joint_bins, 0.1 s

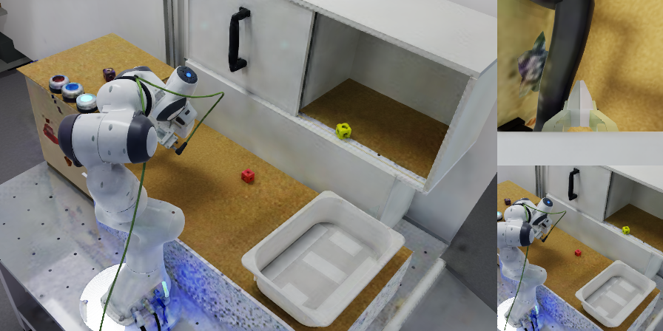R joints 24 -27 11 -151 40 133 39, 323 311 109, -1 48 -88, 27 -84 -47, 0. Camera -566 -817 1186, 59 47 -65, 66 -75 6

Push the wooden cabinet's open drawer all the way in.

128 128 128 128 128 128 128 0
